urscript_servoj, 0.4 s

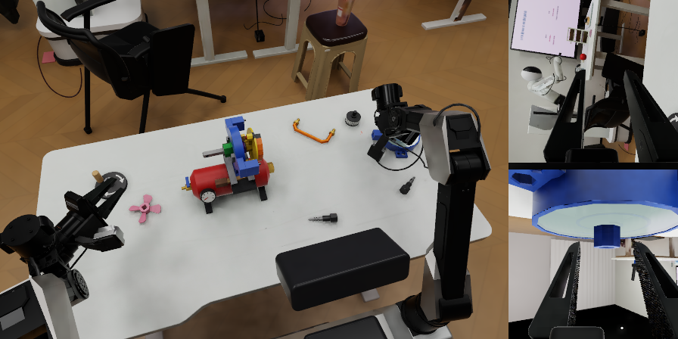R joints -8 130 -90 18 -37 -138, 467 -495 49, 33 -62 -71, 88 48 0, 42. L joints 17 99 -32 -61 -58 84, 380 290 209, 71 -70 -5, -17 -10 -98, 30. Camera -51 109 805, 55 -16 -82, -27 -96 0
servoj([-0.1320, 2.2647, -1.5692, 0.3174, -0.6392, -2.4010]) # right
rq_move(140) # right
servoj([0.2951, 1.7228, -0.5501, -1.0677, -1.0049, 1.4730]) # left
rq_move(174) # left

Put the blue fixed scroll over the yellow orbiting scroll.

servoj([-0.1504, 2.2918, -1.5727, 0.2808, -0.6290, -2.4205]) # right
rq_move(144) # right
